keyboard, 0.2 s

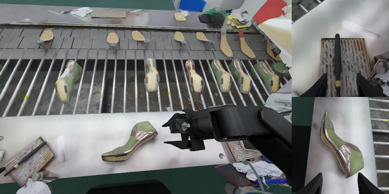R 91 387 87, -68 73 2, -8 -10 99, 44. L -435 496 3, 47 71 53, 76 -1 -65, 37. Camera 598, 6 88 48, 100 -7 0

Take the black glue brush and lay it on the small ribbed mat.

esc
